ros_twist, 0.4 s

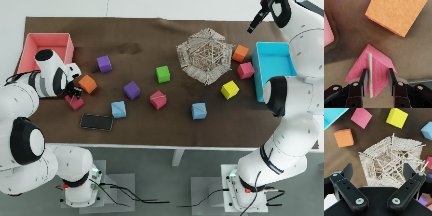R 595 -383 338, -10 22 -97, -79 58 21, 88. L 357 461 78, -2 -3 -100, -19 -98 3, 36. Camera -175 9 1197, 39 0 -92, 3 -100 1

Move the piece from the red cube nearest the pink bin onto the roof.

right_twist: {linear: {x: 0.000, y: 0.000, z: 0.000}, angular: {x: 0.00, y: 0.00, z: 0.00}}
right_gripper: {position: 0.088}
left_twist: {linear: {x: -0.002, y: 0.000, z: -0.001}, angular: {x: 0.00, y: 0.01, z: 0.00}}
left_gripper: {position: 0.036}
